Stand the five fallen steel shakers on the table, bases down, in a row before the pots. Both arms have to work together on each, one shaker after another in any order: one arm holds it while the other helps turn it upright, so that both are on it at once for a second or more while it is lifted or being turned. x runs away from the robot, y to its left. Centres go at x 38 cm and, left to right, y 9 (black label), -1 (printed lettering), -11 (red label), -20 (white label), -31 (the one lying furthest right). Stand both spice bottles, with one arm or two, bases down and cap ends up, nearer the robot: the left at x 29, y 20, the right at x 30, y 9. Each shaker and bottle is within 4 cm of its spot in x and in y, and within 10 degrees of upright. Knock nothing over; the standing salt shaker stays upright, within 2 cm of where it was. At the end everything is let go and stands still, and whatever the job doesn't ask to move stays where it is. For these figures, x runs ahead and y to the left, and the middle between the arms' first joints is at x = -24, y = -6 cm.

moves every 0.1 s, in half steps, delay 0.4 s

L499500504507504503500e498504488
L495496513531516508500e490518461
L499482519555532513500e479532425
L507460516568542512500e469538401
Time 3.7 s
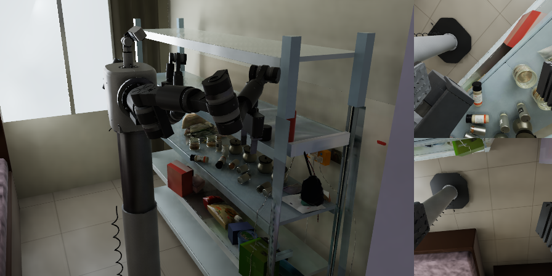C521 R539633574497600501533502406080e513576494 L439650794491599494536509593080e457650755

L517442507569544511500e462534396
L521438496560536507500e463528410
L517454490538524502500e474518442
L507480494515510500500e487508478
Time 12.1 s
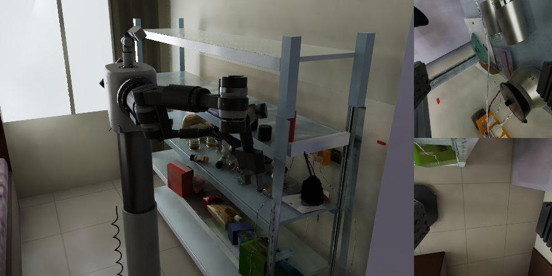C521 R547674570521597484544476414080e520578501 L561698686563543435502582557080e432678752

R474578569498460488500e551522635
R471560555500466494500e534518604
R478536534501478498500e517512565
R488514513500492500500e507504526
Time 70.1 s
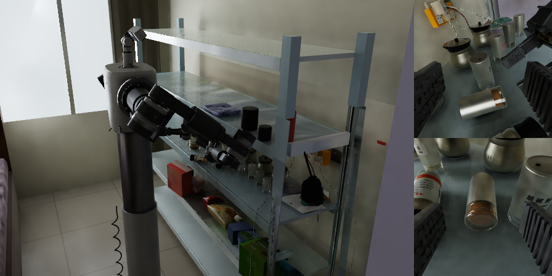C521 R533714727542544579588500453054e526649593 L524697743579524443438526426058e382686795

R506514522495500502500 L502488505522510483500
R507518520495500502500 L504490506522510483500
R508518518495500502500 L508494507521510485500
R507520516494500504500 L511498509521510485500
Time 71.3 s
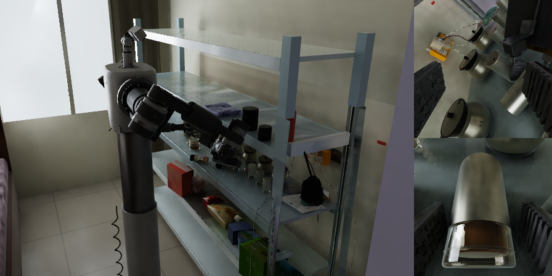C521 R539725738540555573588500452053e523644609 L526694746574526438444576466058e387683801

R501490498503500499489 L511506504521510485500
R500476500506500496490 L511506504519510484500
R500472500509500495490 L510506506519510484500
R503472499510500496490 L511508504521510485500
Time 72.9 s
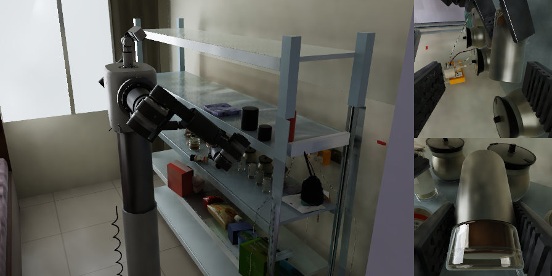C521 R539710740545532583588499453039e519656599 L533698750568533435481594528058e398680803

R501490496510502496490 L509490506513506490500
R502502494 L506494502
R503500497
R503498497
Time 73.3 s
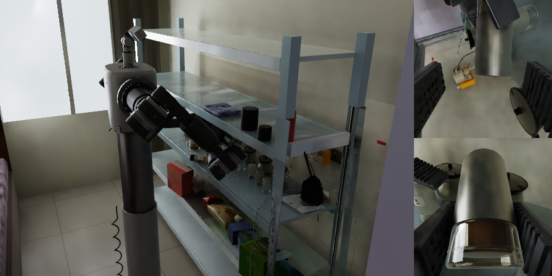C521 R540704740547517587588499453039e513664595 L536695751567535435495590544058e401678804

R505500498
R505500498
R503500499
hold
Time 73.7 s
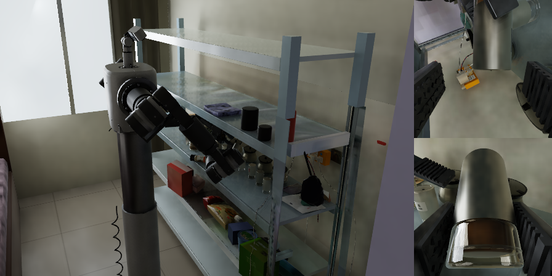C521 R539704739547514587588500453039e510666594 L537694751567536435499588547058e403677804

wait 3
L508508497
L516514493
L520514489
L519512484
L519512484
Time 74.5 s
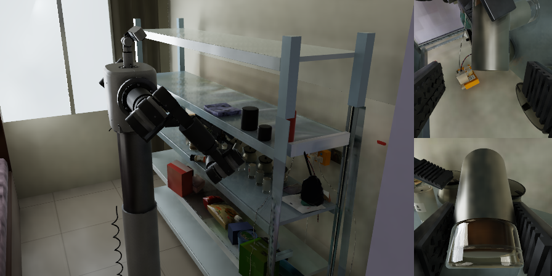C521 R540703739547514587588500452039e510667594 L537694752567536436498588547058e403677804

L520510482
L519508480500500500493
L519508480500500500493
L511506489500500500473
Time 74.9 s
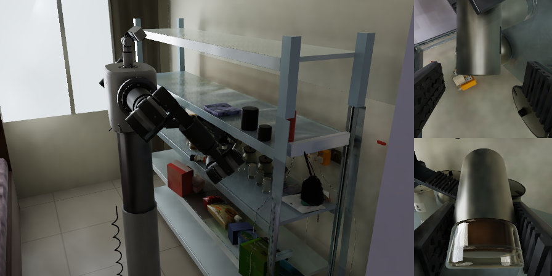C521 R540703739547514587588500452039e510667594 L541698750567536436498588548058e406677802

L504502495500500500475
R500498500500500500509 L501500498500500500488
L500500500500500500489
R500502504497504501500 L500498500509506489489
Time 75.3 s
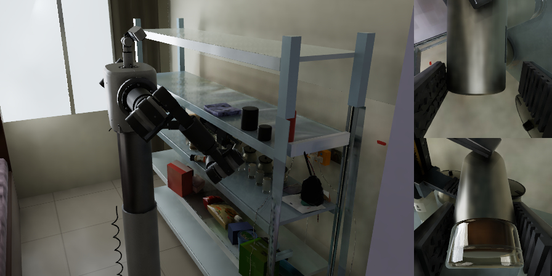C521 R540704739547514587588500452039e510667594 L544699747568536436498588547046e409678799

R501506507495506502500 L500498500517512479490
R501506509495506502500 L502498501519514475490
R503506508495508502500 L500498500519514473490
R503504510495508502500 L500500500519514475490
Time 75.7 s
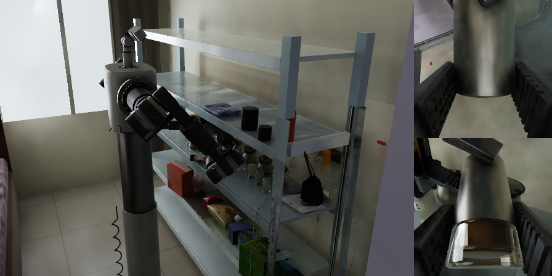C521 R540704739548515587588500452039e510667594 L545699746567536436500587549039e410678798

R503504510494508504500 L498500499518516477490
R503504510494508504500 L498500499519516475490
R501502509495506502500 L500500500519516475490
R501504509495506502500 L498500499519516475490
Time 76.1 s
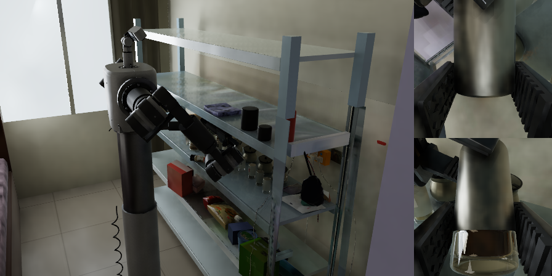C521 R540706740552519583585498447040e510666597 L545699746567532434522577560039e410678797

R503504510493508501500 L498500499519518475490
R503504510493508501500 L498502499518518477490
R501504509495508502500 L498502499518516477490
R501504509495508502500 L497502501518518477490
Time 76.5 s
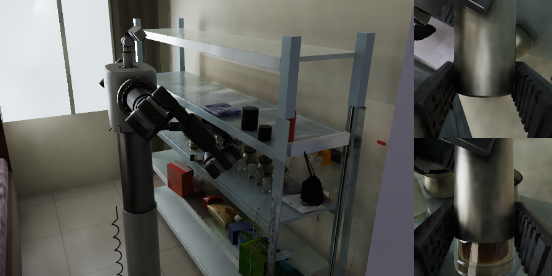C521 R541707741556524579582498443040e509664602 L544699746565530430543561566039e412678796

R501504509494508504500 L497504501518518477490
R503504510494506504500 L497504501519518475490
R503504510495506502500 L497504501518518477490
R503504510495508502500 L497504501518518477490
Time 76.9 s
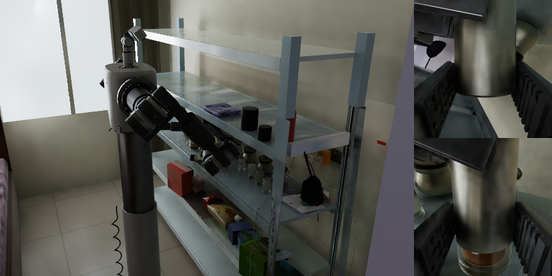C521 R541708743560528575578496438039e507663607 L544699746561529426562542567039e414677796

R501504509495508502500 L497504501518518477490
R501504509495508502500 L496506500520518478490
R501504509495508502500 L496506500520518478490
R500502506497504503490e485504511 L497502501512510487514
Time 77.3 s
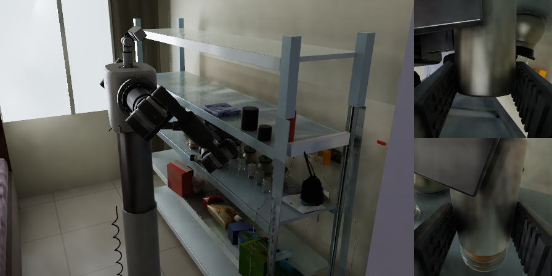C521 R541710745563533570575495435040e505662611 L543700746555529422576520561039e417676796

R499498504e489508500 L502500501503502497514
L494498509500500500506
L489494517
L487492523
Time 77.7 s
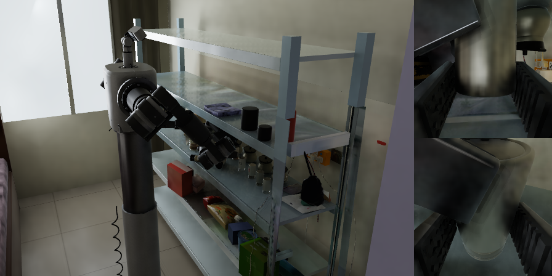C521 R542710747567536565572493431040e502661616 L542701746550531419585499553043e420674797

L487492527
R501508509499502502490 L485494526
R501514518500504506490 L486494524
R501516520499504508490 L487494523
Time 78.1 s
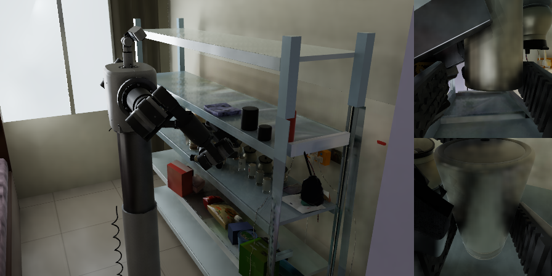C521 R542711747567537565571494430039e501662616 L540701747549532419586498551053e419674798

R499516519499504508490 L488494523
R499518519499506508490 L488496523500500500506
R500520517499506508490 L489498522500500500506
R497522514499504508490 L489498517
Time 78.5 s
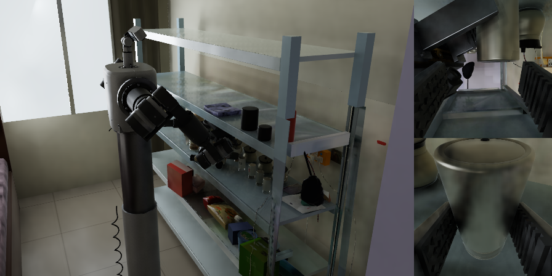C521 R544713748567539563570494429039e499661619 L537699752549532419586498551053e417673801

R498522510498504510490 L489498517
R500518504498504506506 L491498516
R499510502e482506508 L492498514
R497508501e485510500 L493496512
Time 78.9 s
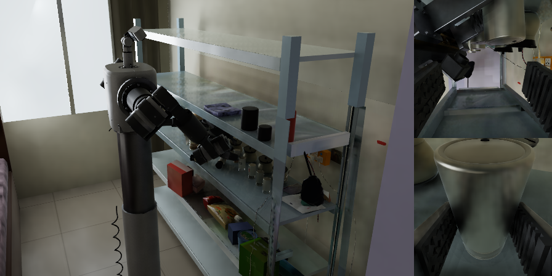C521 R544718751567544560568498426039e496659625 L535699756549532419586498551058e415673803

R498510499 L493496512
R498506499500500500519 L496496509
R498504499500500500519 L497496507
R493498495500500500508 L498496506
